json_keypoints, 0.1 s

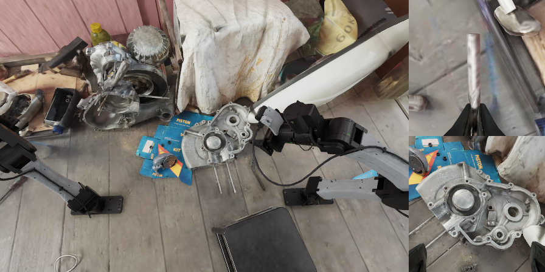R 165 -183 301, 45 57 -69, 86 -50 14, 85. L 272 769 118, 2 16 -99, 92 -38 -4, 7. Camera -156 15 936, 44 -3 -90, -4 -100 1
{"right": {"points": [111.8, -251.4, 383.8, 120.4, -156.6, 293.8, 210.4, -209.0, 308.7]}, "left": {"points": [269.4, 749.6, 236.6, 284.4, 764.1, 117.6, 259.3, 774.4, 118.8]}}

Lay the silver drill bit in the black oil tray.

{"right": {"points": [111.8, -251.3, 383.9, 120.5, -156.7, 293.7, 210.3, -208.9, 308.6]}, "left": {"points": [302.2, 712.1, 252.8, 324.3, 719.3, 134.7, 311.1, 734.4, 134.8]}}
